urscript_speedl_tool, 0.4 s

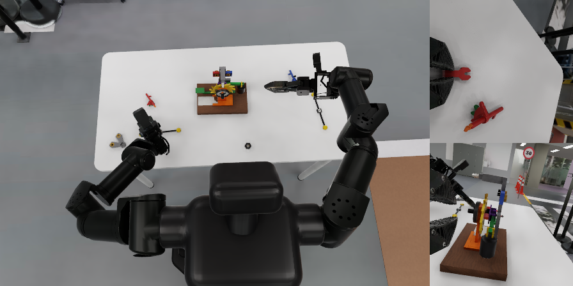R 204 1076 576, -95 29 12, 30 94 18, 18. L -329 1237 502, -40 65 64, 85 0 53, 9. Camera 1250, -1 95 30, 100 1 0

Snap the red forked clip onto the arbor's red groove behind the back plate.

speedl(in_tool([-0.001, 0.000, 0.001, 0.00, 0.00, 0.00]), a=5) # right
rq_move(208) # right
speedl(in_tool([0.014, 0.000, -0.015, 0.00, 0.00, 0.00]), a=5) # left
rq_move(255) # left
